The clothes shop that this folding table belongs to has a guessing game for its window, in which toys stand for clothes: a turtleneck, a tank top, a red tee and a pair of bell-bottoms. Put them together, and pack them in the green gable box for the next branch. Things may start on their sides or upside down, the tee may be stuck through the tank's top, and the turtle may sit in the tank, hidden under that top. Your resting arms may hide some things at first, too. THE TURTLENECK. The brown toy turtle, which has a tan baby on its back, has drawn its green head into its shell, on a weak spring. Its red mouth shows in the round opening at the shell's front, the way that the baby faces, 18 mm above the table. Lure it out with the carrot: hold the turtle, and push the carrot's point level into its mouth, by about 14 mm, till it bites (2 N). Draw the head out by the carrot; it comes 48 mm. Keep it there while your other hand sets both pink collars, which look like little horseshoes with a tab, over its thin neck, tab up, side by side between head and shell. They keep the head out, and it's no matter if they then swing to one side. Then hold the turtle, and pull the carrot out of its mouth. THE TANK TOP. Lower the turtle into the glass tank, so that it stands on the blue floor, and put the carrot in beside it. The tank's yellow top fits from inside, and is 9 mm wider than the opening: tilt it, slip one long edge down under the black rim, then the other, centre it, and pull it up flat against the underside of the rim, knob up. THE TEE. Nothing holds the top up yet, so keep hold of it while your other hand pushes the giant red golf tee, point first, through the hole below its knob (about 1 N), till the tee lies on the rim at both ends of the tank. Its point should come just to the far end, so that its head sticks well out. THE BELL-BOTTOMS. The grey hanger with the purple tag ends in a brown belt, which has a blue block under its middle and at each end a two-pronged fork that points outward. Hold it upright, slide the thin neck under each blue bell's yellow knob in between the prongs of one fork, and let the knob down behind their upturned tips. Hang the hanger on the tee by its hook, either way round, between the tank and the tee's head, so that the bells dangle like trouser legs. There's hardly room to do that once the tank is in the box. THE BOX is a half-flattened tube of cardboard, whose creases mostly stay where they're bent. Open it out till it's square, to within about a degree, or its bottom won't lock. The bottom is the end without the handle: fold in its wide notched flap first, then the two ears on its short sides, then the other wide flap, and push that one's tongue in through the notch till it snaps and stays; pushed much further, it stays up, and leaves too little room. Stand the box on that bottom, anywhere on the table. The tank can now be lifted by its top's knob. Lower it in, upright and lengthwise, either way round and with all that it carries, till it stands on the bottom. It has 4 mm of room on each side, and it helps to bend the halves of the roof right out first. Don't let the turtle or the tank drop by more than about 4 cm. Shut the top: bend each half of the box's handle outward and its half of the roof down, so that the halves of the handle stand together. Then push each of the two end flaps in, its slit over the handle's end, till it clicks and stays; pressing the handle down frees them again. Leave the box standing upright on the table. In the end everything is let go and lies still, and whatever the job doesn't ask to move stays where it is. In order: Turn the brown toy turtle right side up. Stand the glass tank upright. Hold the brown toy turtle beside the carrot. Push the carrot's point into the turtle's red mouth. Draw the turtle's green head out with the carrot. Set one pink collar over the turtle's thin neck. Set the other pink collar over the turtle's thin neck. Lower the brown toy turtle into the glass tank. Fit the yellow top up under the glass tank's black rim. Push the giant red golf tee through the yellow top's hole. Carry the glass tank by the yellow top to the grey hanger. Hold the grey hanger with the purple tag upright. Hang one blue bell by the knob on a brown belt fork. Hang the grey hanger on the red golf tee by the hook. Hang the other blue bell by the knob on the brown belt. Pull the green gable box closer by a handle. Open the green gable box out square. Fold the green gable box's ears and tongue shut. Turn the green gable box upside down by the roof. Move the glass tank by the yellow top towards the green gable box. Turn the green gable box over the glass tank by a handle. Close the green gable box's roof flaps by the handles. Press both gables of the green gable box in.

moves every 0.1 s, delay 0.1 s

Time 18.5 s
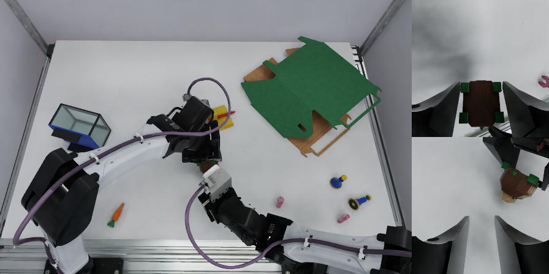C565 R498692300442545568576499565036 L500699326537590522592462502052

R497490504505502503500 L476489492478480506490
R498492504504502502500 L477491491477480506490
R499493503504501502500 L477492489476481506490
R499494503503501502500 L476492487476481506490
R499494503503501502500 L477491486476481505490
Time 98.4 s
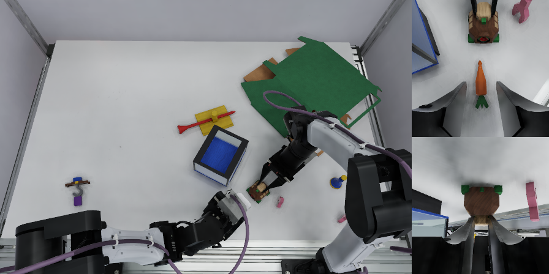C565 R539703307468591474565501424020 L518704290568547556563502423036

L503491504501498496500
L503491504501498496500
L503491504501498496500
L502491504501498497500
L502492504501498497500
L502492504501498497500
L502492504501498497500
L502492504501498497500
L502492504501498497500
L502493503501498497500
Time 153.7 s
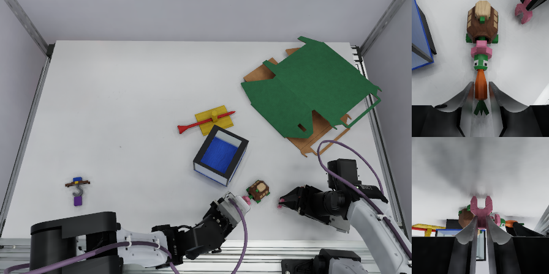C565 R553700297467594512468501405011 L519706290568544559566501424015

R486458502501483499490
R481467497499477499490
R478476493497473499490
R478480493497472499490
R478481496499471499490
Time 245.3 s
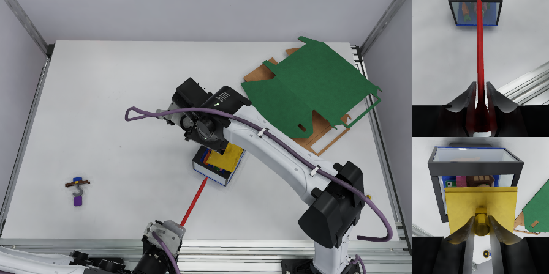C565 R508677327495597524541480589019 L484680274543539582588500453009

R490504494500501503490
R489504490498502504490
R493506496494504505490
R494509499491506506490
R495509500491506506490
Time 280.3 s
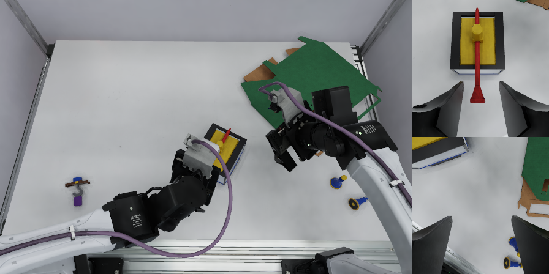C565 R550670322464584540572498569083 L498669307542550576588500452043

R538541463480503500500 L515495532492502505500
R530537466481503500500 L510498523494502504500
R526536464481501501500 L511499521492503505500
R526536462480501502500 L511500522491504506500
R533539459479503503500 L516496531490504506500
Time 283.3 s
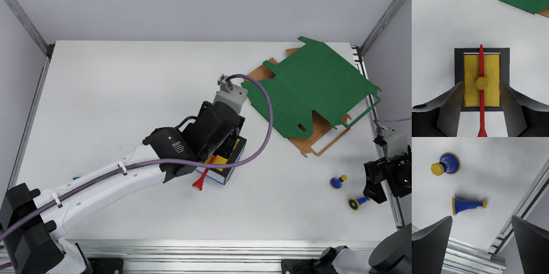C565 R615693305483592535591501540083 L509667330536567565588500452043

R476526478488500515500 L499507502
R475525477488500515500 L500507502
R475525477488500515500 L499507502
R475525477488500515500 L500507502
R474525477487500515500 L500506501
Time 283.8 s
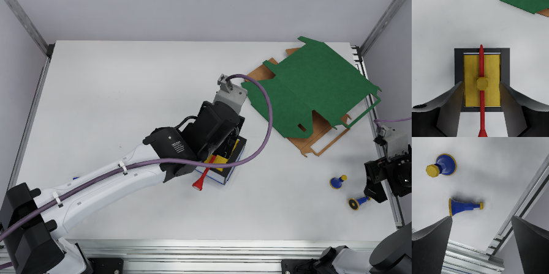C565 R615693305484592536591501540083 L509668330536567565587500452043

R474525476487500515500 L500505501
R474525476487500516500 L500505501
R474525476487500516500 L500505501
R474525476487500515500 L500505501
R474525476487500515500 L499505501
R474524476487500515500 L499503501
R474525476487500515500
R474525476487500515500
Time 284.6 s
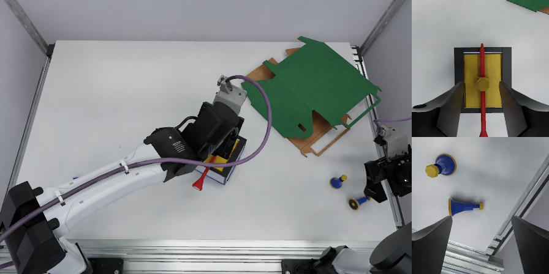C565 R615693305483592536591501541083 L508669330536567565587500451043

R500500500500500500500 L500500500
hold
R498501498
R492507493496500505500
R489513489493500508500
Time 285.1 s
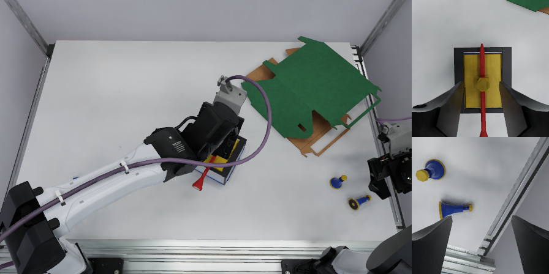C565 R618690309490590542591491540083 L508670330536567565587500451043

R487514487491500509500
R486515487491500509500
R489512489493500507500
R495506495497500503500
R497503497498500502500
R495504496497500503500
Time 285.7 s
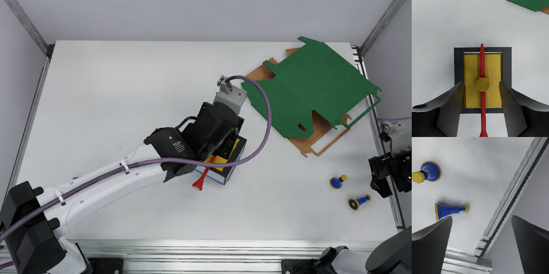C565 R620688310493589545591487540083 L508670330536567565587500451043

R492509492495500505500
R490513490493500507500
R489514489493500508500
R488514489492500508500
R488515488492500508500
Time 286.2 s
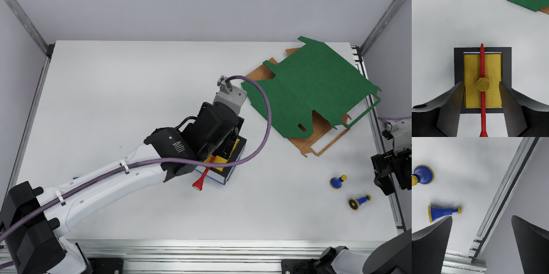C565 R621687311496588548590483540083 L508670330536567565587500451043

R488514488492500508500
R488515488492500508500
R488515488492500508500
R488515488492500508500
R488515488492500508500
R488515488492500508500
R487515488492500508500
R488514488492500508500
R500500500500500500500
R500500500
hold
R498502498
R497504497498500502500
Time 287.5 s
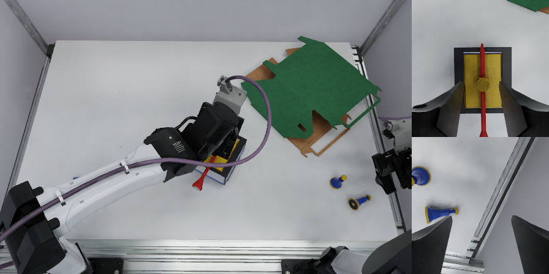C565 R622686312497587550590480539083 L508670330536567565587500451043

R496505496497500503500
R495505496497500503500
R495505496497500503500
R495505496497500503500
R496505495497500503500 L500500500
R496505495497500503500
R496505495497500503500
R495505496497500503500
R495505496497500503500
R495505496497500503500
R496505495497500503500
R496505495497500503500
R496505496498500503500
R496505497498500503500
R496504497498500502500
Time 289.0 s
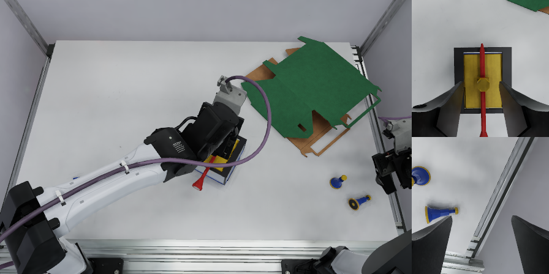C565 R621686312497587549590481539083 L508670330536567565587500451043

R496504497498500502500
R496504497498500502500
R497504497498500502500
R497504497498500502500
R497504497498500502500
R497504497498500502500
R497504497498500502500
R497504497
R498504498
R499503498
R499503499
R499503499
R499503500
R499503499
R499503499
R499503499
R499503499
R499503499
R499503499
R496507496497500504500 L501507500500499499500
R492511492495500506500 L502515499500499498500
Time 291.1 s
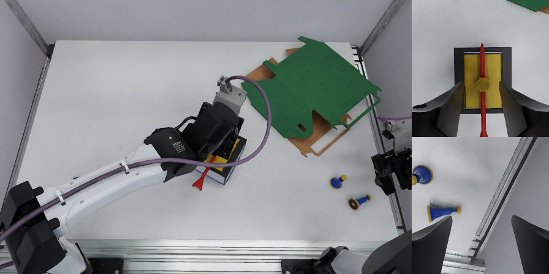C565 R621687311496588548590482539083 L508670330536567565587500451043

R488516488492500509500 L502520499
R485516486492500510500 L503519500
R487512489494500508500 L505509502500498497500
R487511489494500508500 L506506503501498497500
R487511489494500508500 L506507502500498497500
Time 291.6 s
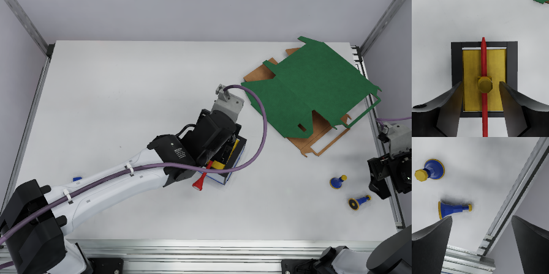C565 R618691308489591541591493540083 L508676330536567565587500451043

R487512489494500508500 L504511501
R487512490495500508500 L503512500
R488510491496500507500 L503510501
R488510491496500507500 L503507501
R488511490495500507500 L503507501
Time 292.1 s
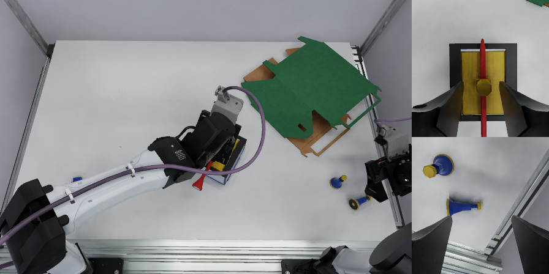C565 R615693306484592536591500540083 L508677330537566565587499451043

R487511489495500508500 L502507500
R488510491496500507500 L502508500
R490508492497500506500 L502508500
R491506494498500505500 L502508500
R492505494499500504500 L502508500
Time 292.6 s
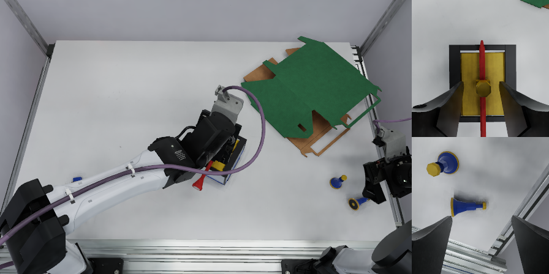C565 R614695304481593533591504540083 L508677330537566565587499451043

R492505495499500504500 L502508500
R492505495499500504500 L502508500
R492505495499500504500 L501507500
R492505495499500504500 L500503500
R492505495499500504500
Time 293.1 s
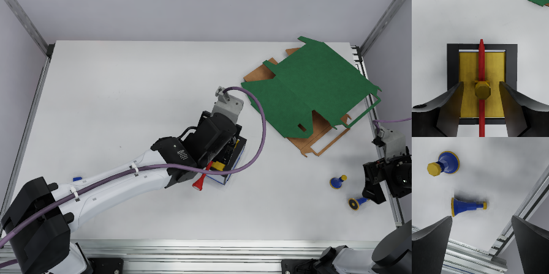C565 R614695304481593533591505540083 L509680330536567565588498453043

R493505495499500504500
R493504496499500504500
R496502498
R497501500 L500498500
R497501500
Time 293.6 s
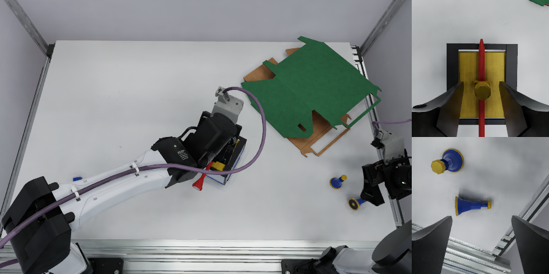C565 R613696303479593531591507540083 L509680330536567565588498453043

R497501501
R498501501
R498501501
R498501501
R498501501
R498501501
R498501501
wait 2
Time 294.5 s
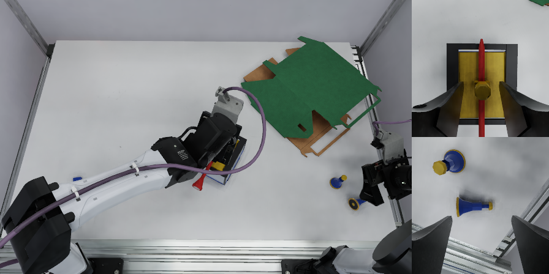C565 R613696303478592532591508540083 L509680330536567565588498453043

hold
L500499500501500500460
L500499500501500500460
L500499500501500500470
L499499501500500500481
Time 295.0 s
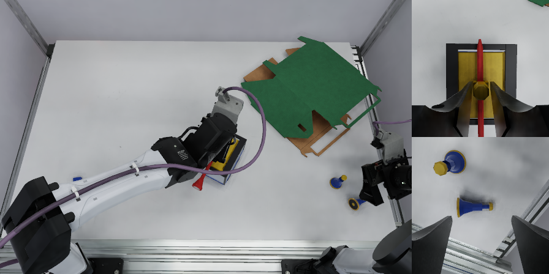C565 R612696303478592532591508540083 L509680330536567565588498453019

L499499501500500500481
L499499501501500500481
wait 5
R504497503502500497500 L499494500
R507494507504500495500 L499489500
R507494507504500496500 L499484500
R507494506504500496500 L499479500
R506494506504500496500 L498471500
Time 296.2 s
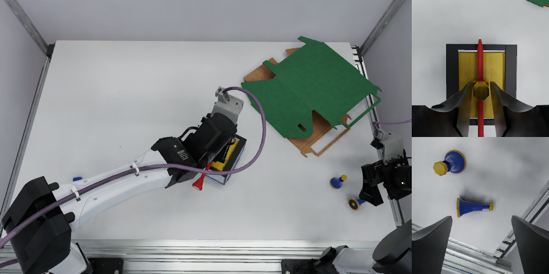C565 R612696303478592532591508540083 L509680330536567565588498453019

R506494506504500496500 L499464501
R506494506503500496500 L499455502
R505494505503500496500 L499448503502500497490
R505494505503500497500 L488447508504500495490
R505494505503500497500 L479447512506500492490
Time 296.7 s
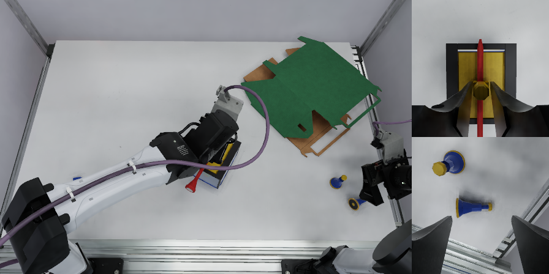C565 R613696303478592532591508540083 L505678328530574560588503452019

R505494505503500496500 L480450513507500490490
R505494505503500497500 L473453513508501490490
R505494505503500497500 L471461510507502491490
R505494505503500497500 L476468507506503491490
R505494505503500497500 L475470509506503491490
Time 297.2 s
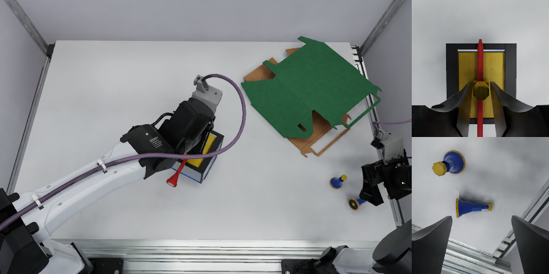C565 R613696303478592532591508540083 L489673330528574561589503455019

R505494505503500497500 L474469511507504491490
R505494505503500497500 L480468511508504490490
R505494505503500497500 L477466512509504490490
R504494504503500497500 L476466513509504490490
R503495503502500498500 L482467512509505490490
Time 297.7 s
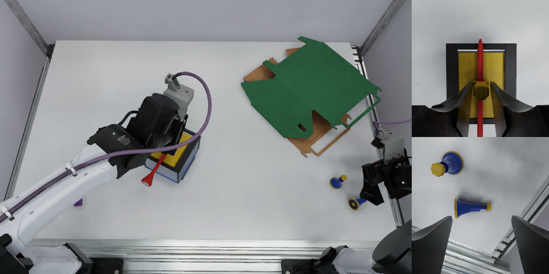C565 R613696304479592533591506540083 L475673331528575560589503455019

R502496502 L478467514510505490490
R502497502 L477469514510505491490
R502497502 L482470513509506491490
R502497502 L479470514510505492490
R502497502 L477470515510506492490
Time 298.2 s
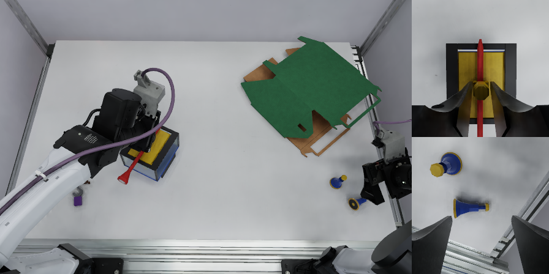C565 R613695304480592534591505540083 L460673333527575560590502457019

R502497502 L481472512509507492490
R502497502 L477471513510506492490
R502497502 L476472512510507493490
R502498502 L482473510509508493490
R502498502 L478474511509508494490
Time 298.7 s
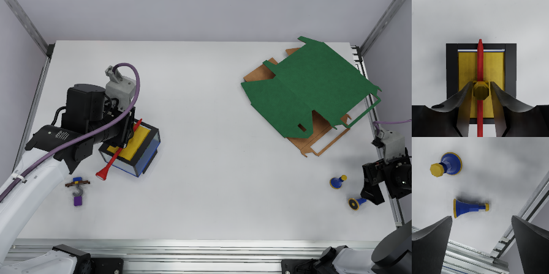C565 R613695304480592534591505540083 L445672335527575561591500459019

R502498502 L477474512510508494490
R502498502 L482474511510509494490
R502498502 L477474512510508494490
R502498502 L476474511510509495490
R502498501 L482474511509509494490
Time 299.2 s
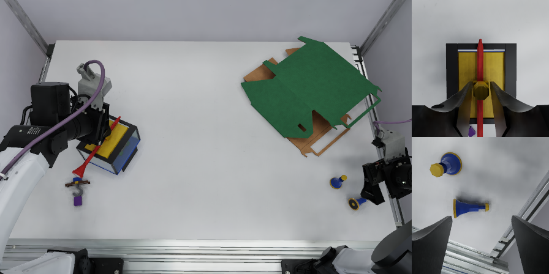C565 R614695304480592534591505540083 L430673337528574561591500459019

L478474513510509495490
L477474516510510495490
L482473517510510494490
L477472520510509495490
L476470522511509495490
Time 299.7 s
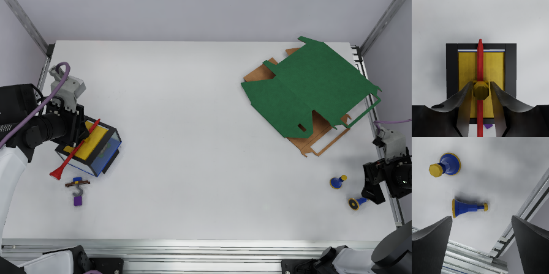C565 R614695304480592534591505540083 L416674336527575560592499460019

L482468521512510495490
L477470522512510495490
L475471521511510496490
L480472520511510495490
L476475520511509495490
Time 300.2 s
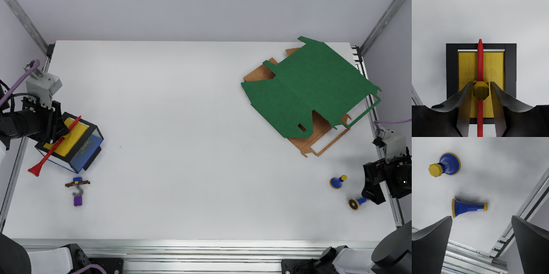C565 R614695304480592534591504541083 L401674339528575560591499459019

L477477518511509495490
L487476517510509494490
L495483517511509495490
L505488516511509495490
L510493515511509494490
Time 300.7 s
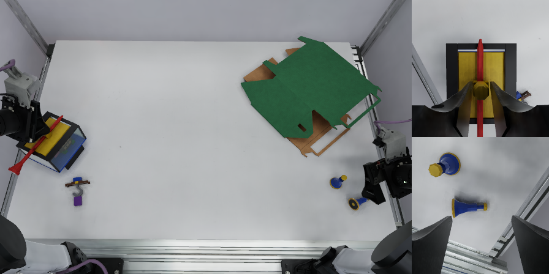C565 R614695305480592534591504541083 L391676339527575560591500458019

L512498515510508493490
L512499515510507494490
L511498515509507494490
L511494516510506494490
L510497513508506494490
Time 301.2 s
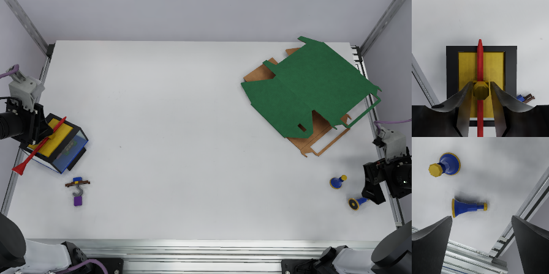C565 R614695305480592534591504541083 L391679340530574561590500456019

L510500513508506494490
L509503513508506495490
L509506513507505495490
L508507512506505496490
L507507511505504496490
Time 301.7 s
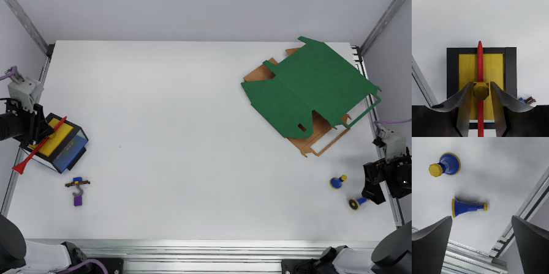C565 R614695305480592534591504541083 L392679341531570564589501455019

L506507509504504496490
L506507508503504496490
L506507508502504497490
L505507507502503497490
L505507507502503497490
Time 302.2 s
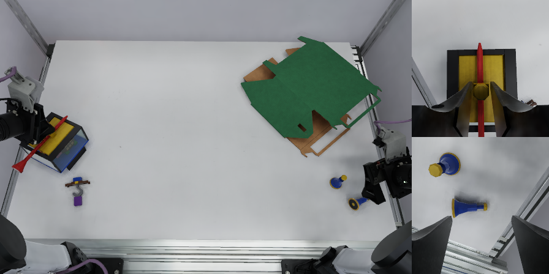C565 R614695305480592534591504541083 L392679342532569565589501455020

L505507507502503497490
L505507507502503497490
L505507507501503497490
L505507506501503497490
L505507506501503497490
L505507506501503497490
L505507506501503497490
L505507506501503497525
L505507506501503497525
L505507506501503497523
L507504501500503496500
L509499498500503496500
L509496497500502496500
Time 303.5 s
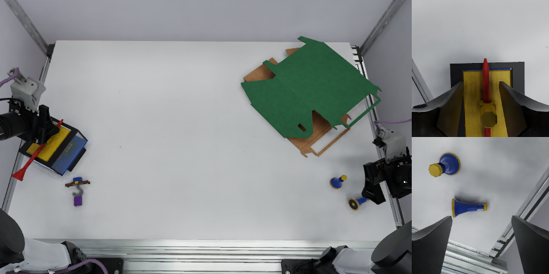C565 R614695305480592534591504541083 L391681344532568566589503454043

L509497495499502496500
L509498495498502496500
L509498494498502496500
L509498494498502496500
L509498494498502496500
L509498494498501496500
L509498494498501496500
L508498494498501496500
L508498494498501496500
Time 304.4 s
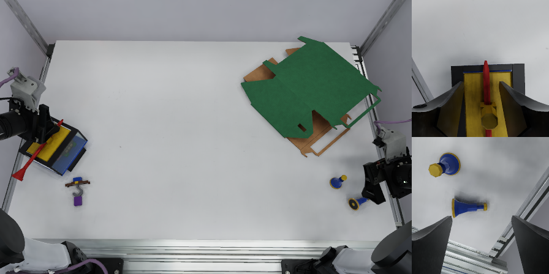C565 R614695305480592534591504541083 L392681345533567566588503453043

L507498494498501496500
L507498494498501497500
L507499494498501497500
L506499494498501497500
L506499494497501497500
L506499494498501497500
L506499494498500497500
L506499494497500497500
L506499494497500497500
L506498494498500497500
L506498494498500497500
R495489496498500502500 L506491494498500497500
R491479492496500504500 L506484494498500497500
R485490486493500507500 L506475493497500497500
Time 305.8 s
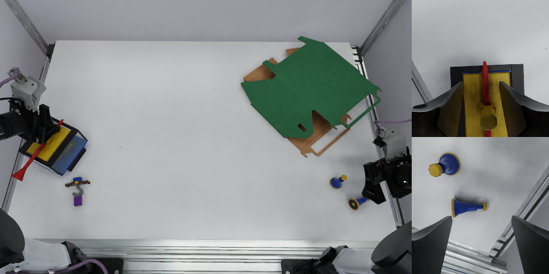C565 R614692305481592535591504541083 L392681344534567566588502452043

R478508479489501510500 L506464494498500497500
R478527479489501511500 L505453496
R481536481490501510500 L506449495
R484534484491500508500 L510453482498496498500
R488526488493500506500 L513459470497492498500
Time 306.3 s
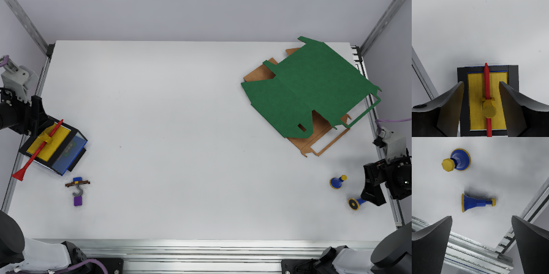C565 R611695301475592529591512540083 L391670346533567567588503453043

R492516493496500504500 L517477456496487498500
R493513494496500503500 L517492449496483498500
R492513493496500504500 L516509447494480498500
R491514492495500504500 L511517453495479499500
R491514492495500504500 L507518459497478500500
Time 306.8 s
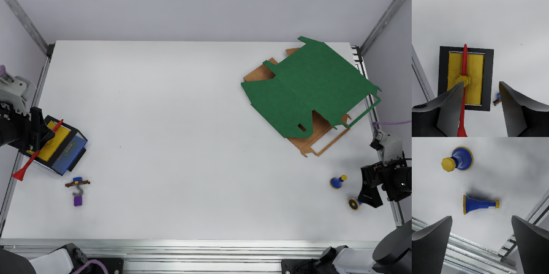C565 R611696301475592529591512540083 L399668330525569569594500466043

R491513492495500504500 L505518461499478501500
R491513492495501504500 L501509474500483501500
R491514491495501504500 L500510477501483501500
R491514492495501504500 L500515478502483500500
R491513492495500504500 L503526469501481499500
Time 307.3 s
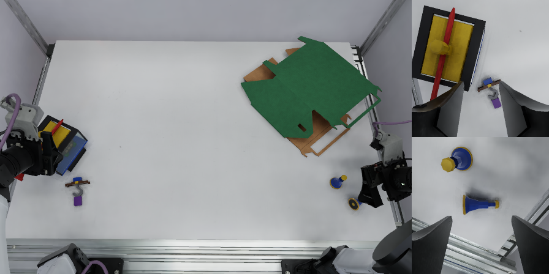C565 R611696302475592529591511540083 L402676318512569571599501483043

R491514491495500504500 L502517476501484500500
R491514491495501505500 L500514479503484500500
R491514491495501505500 L499517480504483500500
R490513491495500505500 L501527473503482499500
R490513491495500505500 L500519479502485500500
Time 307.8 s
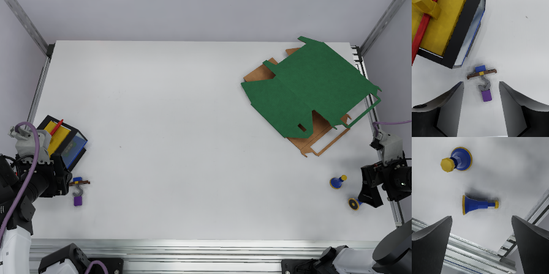C565 R611696302475592530591511540083 L406687306500567574600501500043

R490513491495500505500 L499515484502486500500
R490514491495500505500 L498513487502487500500
R490514491495500505500 L498518485501487499500
R491512492495500504500 L498515485501488499500
R492510493496500503500 L497510488501489499500
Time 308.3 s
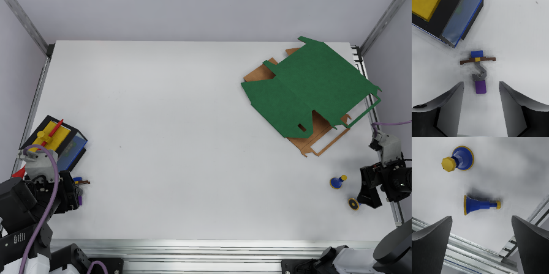C565 R610697301474592528591513540083 L407693301493564576600501509043

R493509494496500503500 L497510491499491499500
R493509493496501503500 L497512492498493499500
R493509493497501503500 L497512494498494499500
R493509493496501503500 L497510495499495500500
R493509494497500503500 L496508497500495500500
